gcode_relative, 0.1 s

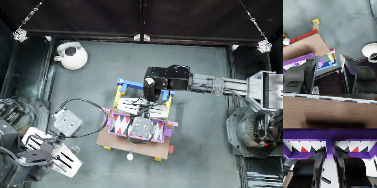R -38 -4 206, -46 15 -88, -11 -99 -11, 12. L -112 186 295, 37 -12 -92, 52 85 10, 41. Camera -184 -12 924, 35 0 -94, 4 -100 1

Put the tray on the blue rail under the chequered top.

T1 G91 G1 X13.8 Y-1.6 Z-3.0 A-1.2 B-0.1 C-0.3 S0.0
T2 G91 G1 X0.0 Y0.0 Z0.0 A0.0 B0.0 C0.0 S42.1
